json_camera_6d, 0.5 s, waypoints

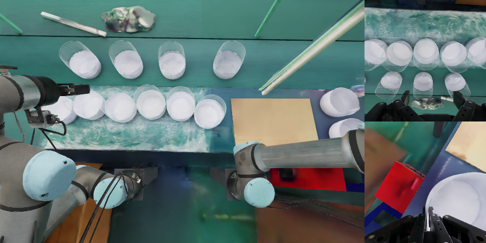R 948 131 824, 1 23 97, -50 -84 20, 6. L -358 -112 521, 0 -26 96, -100 1 0, 88. Camera 910, 0 -23 -97
{"right": {"position": [0.948, 0.131, 0.824], "rotation": [-0.865, 0.489, -0.111, -0.501, -0.841, 0.205], "gripper": 0.006}, "left": {"position": [-0.358, -0.112, 0.521], "rotation": [0.005, 0.964, 0.265, -1.000, 0.006, -0.001], "gripper": 0.088}}

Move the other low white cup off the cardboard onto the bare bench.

{"right": {"position": [0.947, 0.133, 0.832], "rotation": [-0.866, 0.488, -0.111, -0.500, -0.841, 0.204], "gripper": 0.000}, "left": {"position": [-0.358, -0.112, 0.521], "rotation": [0.005, 0.964, 0.265, -1.000, 0.006, -0.001], "gripper": 0.088}}
